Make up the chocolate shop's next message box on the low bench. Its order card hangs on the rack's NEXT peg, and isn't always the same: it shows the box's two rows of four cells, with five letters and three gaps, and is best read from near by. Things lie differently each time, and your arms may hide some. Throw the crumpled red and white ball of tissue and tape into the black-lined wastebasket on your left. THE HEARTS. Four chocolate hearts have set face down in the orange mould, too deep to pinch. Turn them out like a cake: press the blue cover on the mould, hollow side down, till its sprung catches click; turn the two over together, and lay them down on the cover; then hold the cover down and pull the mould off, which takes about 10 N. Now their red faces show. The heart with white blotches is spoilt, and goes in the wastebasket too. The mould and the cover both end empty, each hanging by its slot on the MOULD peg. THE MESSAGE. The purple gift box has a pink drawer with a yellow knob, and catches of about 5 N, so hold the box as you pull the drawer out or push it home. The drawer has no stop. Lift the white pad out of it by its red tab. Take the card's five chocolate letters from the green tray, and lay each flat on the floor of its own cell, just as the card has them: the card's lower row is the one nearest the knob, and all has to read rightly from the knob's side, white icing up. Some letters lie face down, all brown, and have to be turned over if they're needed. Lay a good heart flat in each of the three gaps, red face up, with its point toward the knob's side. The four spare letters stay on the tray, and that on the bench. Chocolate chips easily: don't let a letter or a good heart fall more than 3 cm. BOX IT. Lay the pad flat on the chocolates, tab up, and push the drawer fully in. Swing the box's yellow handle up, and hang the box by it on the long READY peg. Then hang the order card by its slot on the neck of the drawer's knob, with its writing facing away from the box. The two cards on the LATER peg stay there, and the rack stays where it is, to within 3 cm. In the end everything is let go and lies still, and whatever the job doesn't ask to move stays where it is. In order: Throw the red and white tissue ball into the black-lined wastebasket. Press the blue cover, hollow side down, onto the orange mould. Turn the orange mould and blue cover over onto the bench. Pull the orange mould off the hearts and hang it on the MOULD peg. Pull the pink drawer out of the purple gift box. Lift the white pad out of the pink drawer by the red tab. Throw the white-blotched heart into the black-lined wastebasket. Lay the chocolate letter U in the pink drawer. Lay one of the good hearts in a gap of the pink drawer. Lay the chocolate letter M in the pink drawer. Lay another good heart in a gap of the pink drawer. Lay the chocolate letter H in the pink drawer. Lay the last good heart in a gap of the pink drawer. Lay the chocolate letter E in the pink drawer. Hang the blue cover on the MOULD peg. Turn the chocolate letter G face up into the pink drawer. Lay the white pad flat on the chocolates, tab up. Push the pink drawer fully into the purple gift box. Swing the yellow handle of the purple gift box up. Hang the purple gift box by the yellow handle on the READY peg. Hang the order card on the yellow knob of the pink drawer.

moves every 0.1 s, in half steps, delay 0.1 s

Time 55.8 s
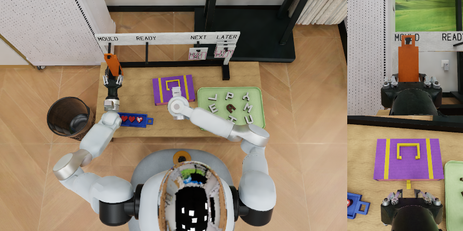C573 R500827364497594534599499510032e583759298 L416795414500488599600500500060e393755266

L499496525e526524504
L500500526e531530503
L497498524
L496498518
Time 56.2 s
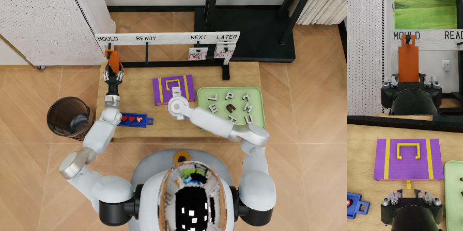C573 R500827364497594534599499510032e583759298 L416795419500488599600500500060e398759268

L500496519
L502496513e521518501
L503500511e524522496
L498508508
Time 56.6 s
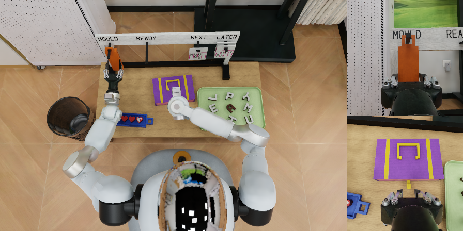C573 R500827364497594534599499510032e583759298 L416795422500487599600501500060e400761269

L499510509
L500502507
L502498504
Le511510497
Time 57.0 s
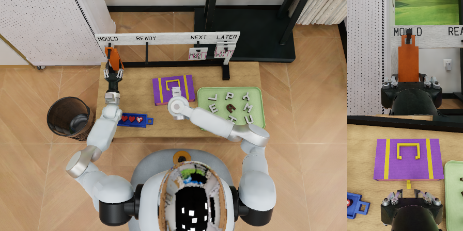C573 R500827364497594534599499510032e583759298 L416797424499488599600500501060e403763270

Le511510497
hold
hold
hold
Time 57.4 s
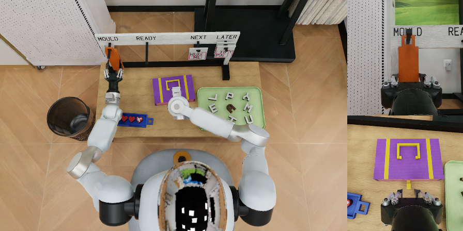C573 R500827364497594534599499510032e583759298 L416797424499488599600500501060e404764269

L502498501501500498517
L500498500501500498517
L500502500500500500513
hold
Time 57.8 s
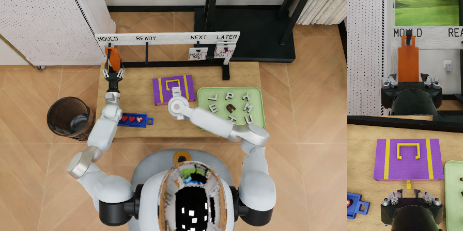C573 R500827364497594534599499510032e583759298 L416796424499487599600500501073e404764269

L501506479e507516474
L500508458e501518453
L500514439488508504494
L503510434479516511494
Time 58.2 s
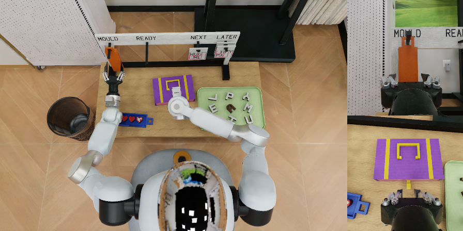C573 R500827364497594534599499510032e583759298 L417798418501489599600501499075e403764263

L514506438472524518486
L542516444464530520489
L568524455463532522484
L590530464464532520489e469462497
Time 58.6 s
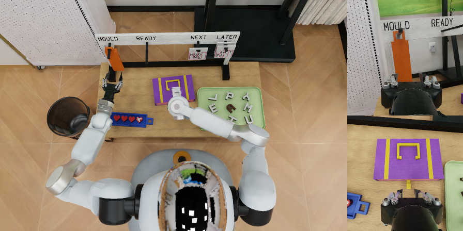C573 R500827364497594534599499510032e583759298 L420803406517514598598512481060e388754254

L598532471462532519483e483474513
L589526477464530520488
L584522481466530521483
L588528479464532520488
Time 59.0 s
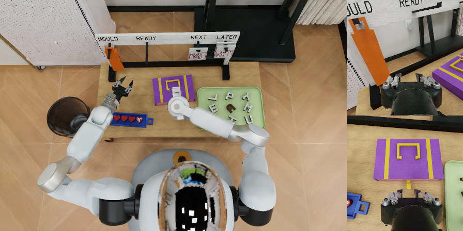C573 R500827364497594534599499510032e583759298 L438812400533545583588517456041e384747257

L587530481464532520483
L588528484464530520488
L586530478464528520483
L585528477464530520488
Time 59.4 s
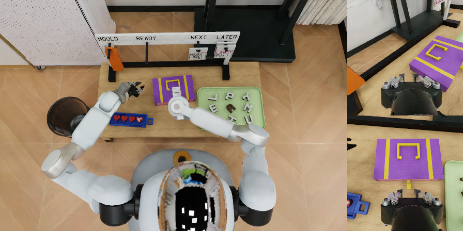C573 R500827364497594534599499510032e583759298 L456820394541571558573513433022e387745272

L578526473466530521487
L569520472467526519492
L552514476474520515490
L521512485484516518494
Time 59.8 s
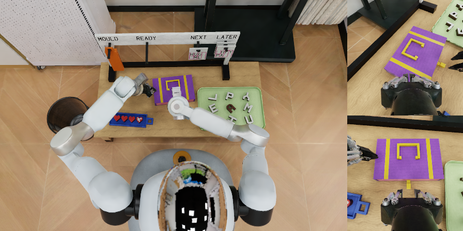C573 R500827364497594534599499510032e583759298 L474824387541587529556501417003e394738291

L505512489491508511500e514444546
L496504500499504506500
L490504501
L494502501
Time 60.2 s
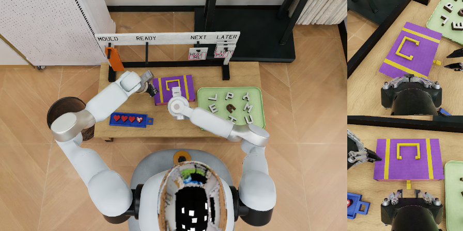C573 R500827364497594534599499510032e583759298 L476826385537590522552500414000e397727301

L497500501
L497500501
hold
hold
hold
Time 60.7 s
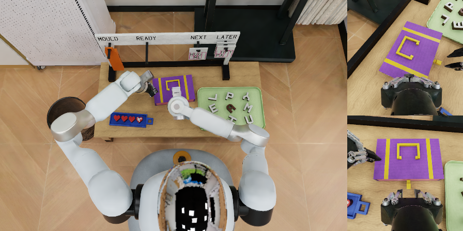C573 R500827364497594534599499510032e583759298 L475826386536590522552500414000e397727301

hold
hold
hold
hold
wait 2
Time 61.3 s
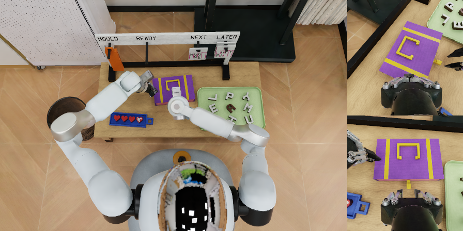C573 R500827364497594534599499510032e583759298 L475826386536590522552500414000e397727301

hold
hold
hold
hold
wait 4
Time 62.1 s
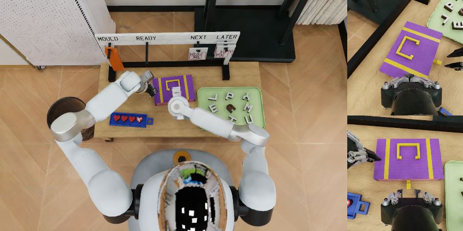C573 R500827364497594534599499510032e583759298 L475826386536590522552500414000e397727301

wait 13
R500516507 L501516506
R501530514 L505530510
R503524511e508474521 L504524505
R501522506e511468528 L502516501e506486513
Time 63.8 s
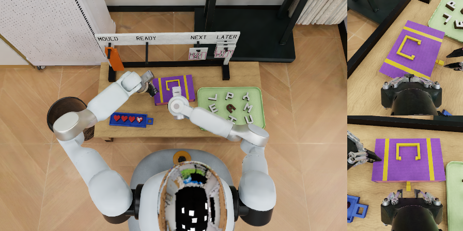C573 R499831365497594534599500510032e583758298 L476829387536591522552501414000e398728302

R505518515 L501510503e505478515
R505522510 L498510503
R501520506e505476519 L499508502
R497516501e506470525 L500508500
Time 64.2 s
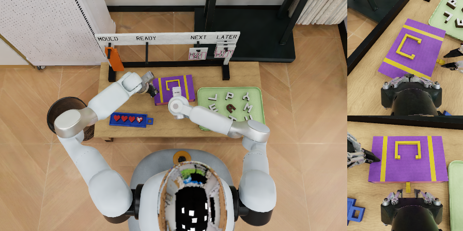C573 R500835366497594534599500510032e583755302 L476830387536590522552500414000e399725304

R506512506 L500510500e504482512
R505514503 L498510499e507478516
R502512501500500500495 L495516497
R500510500500500500495e505480515 L496518495
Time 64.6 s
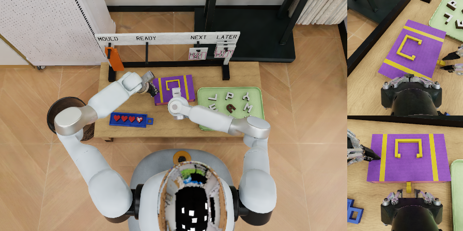C573 R500837367497594534599500510032e584751305 L477830388537590523552500414000e400723305

R501506498500500500476e505474519 L496518495
R504500505501498498478 L494518494e507486511
R502500504500500500486 L495518492e508480514
R500500500500500500493 L492518490
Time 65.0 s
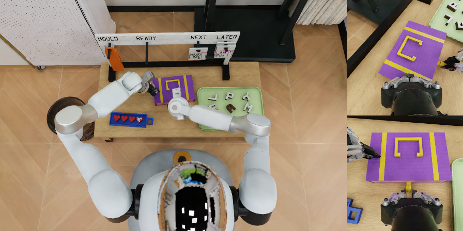C573 R500838367497594534599500511014e584748307 L477830388538590523552500415000e400721306

R500500500500500500493 L494518491
R500500500500500500493e502490508 L494518491
Re502490508 L494518491
L494518491
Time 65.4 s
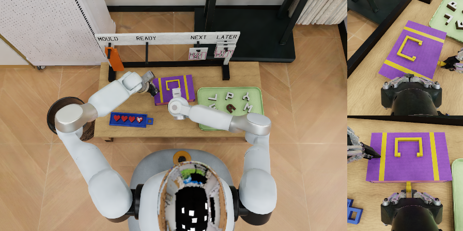C573 R500838367497594534599500511014e584748307 L477830388537590523552500414000e401720307

L494518491
L494518491
L494518491
L494518491
R501500494 L494518491
R501500487 L494518491
R502500473 L494518491
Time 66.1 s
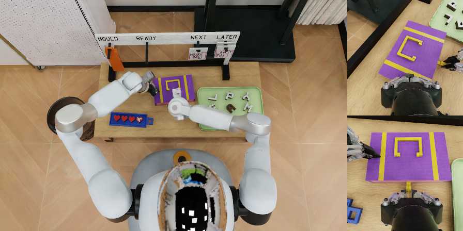C573 R500838366497594534599500510014e585747307 L477830388537590523552500414000e401719307

R503502462 L492518490e508486510
R502502443 L492518490e509482512
R504500432 L489520491
R504500425 L489518491
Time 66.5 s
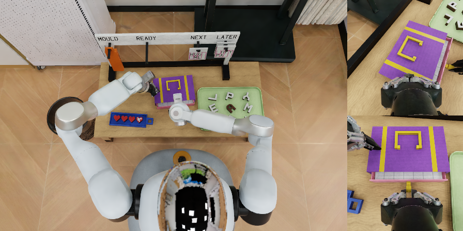C573 R501838358497594534600500510014e588749305 L478830388538590523552500414000e401717308

R504500425 L490518489
R503500427 L490518489e508488510
R503500434e518498490 L489518491e510484511
R501500449e513494498 L489518491
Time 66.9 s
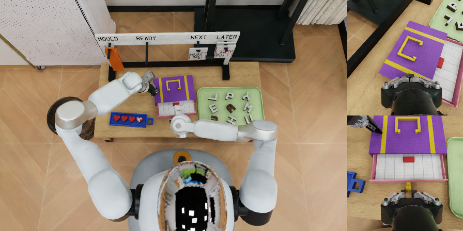C573 R503838344497594534600500510014e592751301 L478830388538590523552500415000e402715309

R501500461 L490518489
R501500468 L490518489
R500500469 L489518491e509490508
R500500474 L489518491e510486511
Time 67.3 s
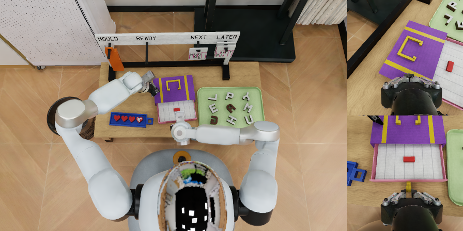C573 R503838337497594534599500510014e594750300 L478830388538590523552500414000e403714310

R499500478e504488509 L489518491
R498500487e501482514 L490518489
R499500490 L490518489
R499502486 L490518489
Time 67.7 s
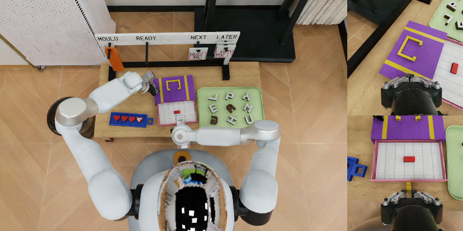C573 R504839334497594534599500510014e595749301 L478830388538590523552500414000e403712311

R499502483 L490518489e509488508
R501502484e501488510 L490518489e510486511
R500502488e500486512 L489518491
R499500494 L490518489
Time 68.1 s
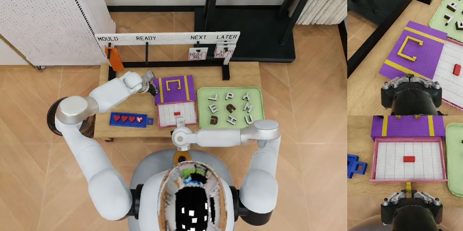C573 R504839331497594534599500510014e595748302 L478830388538590523552500414000e404710312

R498498496 L490518489
R498498496 L490518489
L490518489
L490518489
L490518489
L490518489
L490518489
L490518489
R499500502500500500519 L490506489499508506514
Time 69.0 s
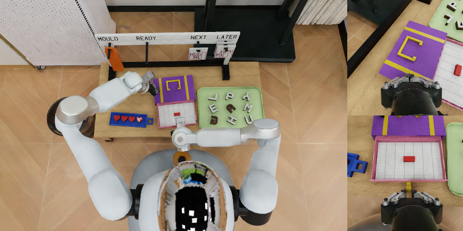C573 R504839331497594534599500511014e595747303 L478830388538590523552500414000e405709313

R499500502500500500519 L490492489499518509506
R500500500500500500515 L488470488499532513507
Re499484513 L495448492501542514500
R502478501502500501505e502474520 L490448489505548515509
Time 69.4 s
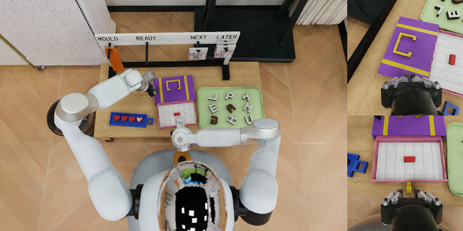C573 R504839331497594534599500510031e595747303 L475827385534593516535503407006e406704314

R500454504 L478468475505550515507
R498442518502500501509 L466492453502550515511
R495438535502500501507 L459502444502550515508
R494462571503502499511 L456506438501550517512
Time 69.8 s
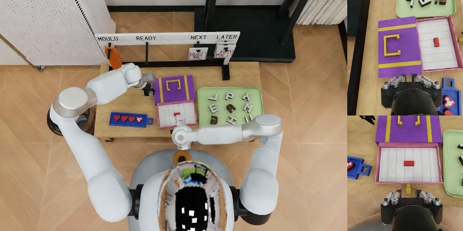C573 R504830333496594534599500511039e595742307 L470822380527596508498509400017e407694315

R490488597502502501508e480464532 L454506437501548517508
R495502591503502499509e480466528 L458504439502550515511
R503502575504502498506 L454506437502550515508
R501504533 L456510435499550516512e484484488
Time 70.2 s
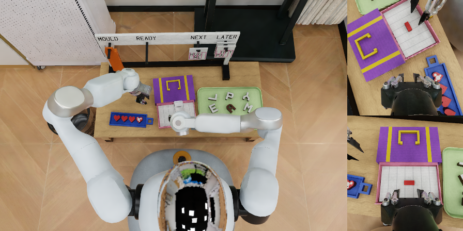C573 R501827349496593536599500511050e592736311 L460823368517599503461509408030e406688313

R503502511 L457512436499550516509e484488488
L464514440501546514511
Re497480512 L466514444501544514507
Re496476514 L473514455501536510507
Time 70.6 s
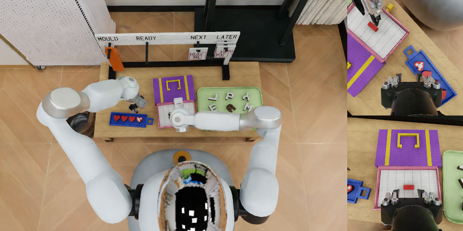C573 R502827351496593536599500511052e591735312 L450825356505600500430503428043e404684312

R502498504 L482512465500526507505
L491506480498512503500
L501500491
hold
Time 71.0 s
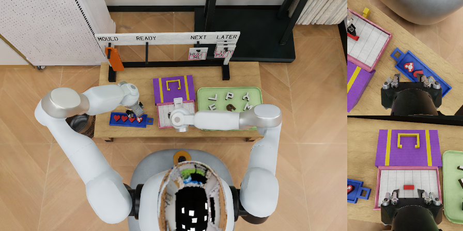C573 R502827351497593536599500511052e591733313 L447827351500600500420500440048e404682311

hold
hold
hold
hold
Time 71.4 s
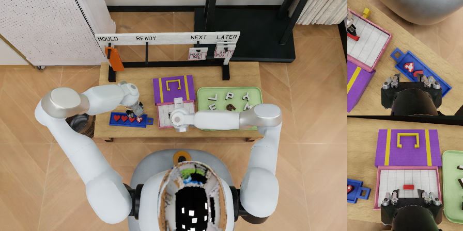C573 R502827351497593536599500511052e591733314 L447827351500600500420500440049e404683311

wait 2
R500514507 L504516493
R501526514 L508530486
R504534512 L509538482500500500495
R503534507 L507538485500498500495
R502532501 L504536490
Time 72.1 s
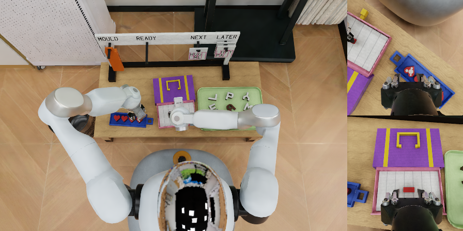C573 R501832354496593536599500511052e590734314 L449832348500600500420500440046e405686313

R503530499 L500534496
R502522497500500500494 L499522502
R502514497500500500494 L499512502
R499506497500500500475 L501504503502500501477
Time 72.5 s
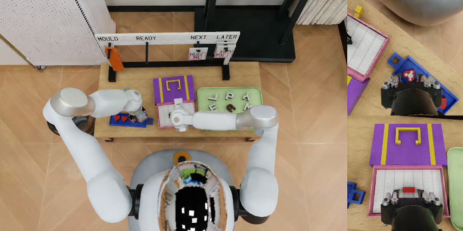C573 R502836354496593536599500511049e589736313 L449838347500600499420500439045e407689314

R501502498500500500478 L500502500502500501477
R499502497500500500485 L500502500500500500485
R499502497500500500490 L501502498500500500490
R499502497500500500490 L501502498500500500490
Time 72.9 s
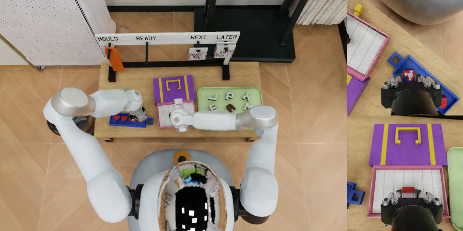C573 R502837354496593536599500510036e589736313 L449838348500600500421500439033e407689314

R499502497500500500490 L501502498500500500490
R499488497
R499474497
R499462502
R500458504
R499448509
